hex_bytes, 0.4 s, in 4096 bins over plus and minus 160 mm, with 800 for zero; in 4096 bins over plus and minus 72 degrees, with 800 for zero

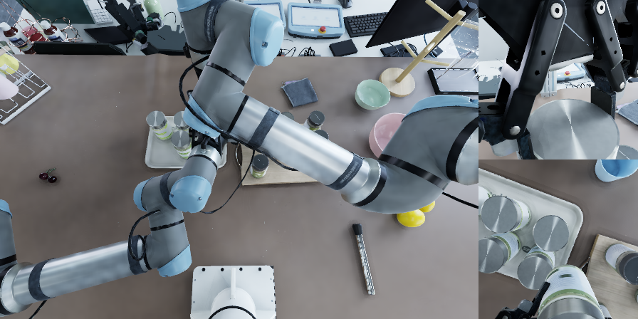R -49 557 348, 6 99 -14, 94 -1 35, 65. L -48 602 350, 16 47 87, 98 0 -18, 66. Camera 814, 1 94 34, 100 -1 0

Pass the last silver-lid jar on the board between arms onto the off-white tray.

7ED85B66D8088017FF0A68047F9806800800800B35
